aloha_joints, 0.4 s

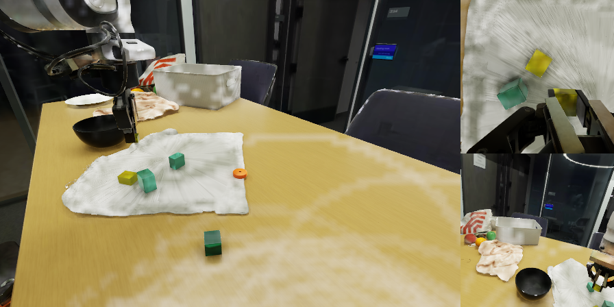R joints 30 -3 -10 -139 -2 135 63, 445 170 113, -2 1 -100, 66 75 -1, 25. Camera 161 -338 334, 71 53 -46, 59 -80 -1
[0.527, -0.054, -0.167, -2.422, -0.039, 2.362, 1.098, 0.29]

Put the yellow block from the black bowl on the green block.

[0.466, -0.157, -0.223, -2.531, -0.103, 2.387, 1.030, 0.01]
